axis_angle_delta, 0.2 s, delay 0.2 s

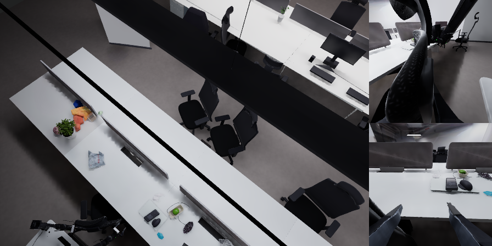R 538 -458 135, 99 -6 -12, -6 -100 0, 84. L 248 -101 152, 48 -86 -16, -88 -48 -8, 19. Camera 809 -1128 3120, 37 25 -89, 57 -82 1

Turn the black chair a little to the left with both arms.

right position: 1.5 3.2 0.4; rotation: 0.02 -0.09 1.00 8.9; gripper: 8.8
left position: -2.1 -2.8 1.6; rotation: -0.41 -0.25 -0.88 6.5; gripper: 0.0
